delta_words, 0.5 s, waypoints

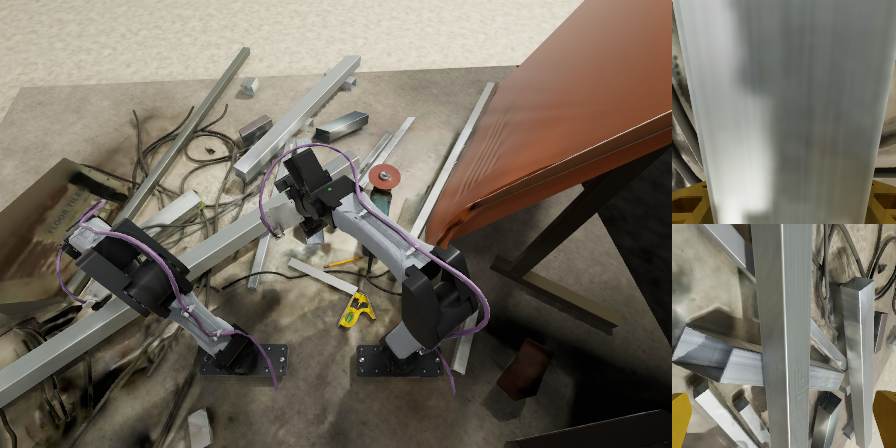R -92 699 475, -41 79 45, -50 -61 62, 91. L -462 843 313, 3 99 -15, -62 13 78, 49. Camera 907, 1 85 52, 100 -1 0

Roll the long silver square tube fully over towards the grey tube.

R tipaway 0 close 1 L right 8 up 31 away 20 tipaway 7 ccw 3 tipleft 3 close 37
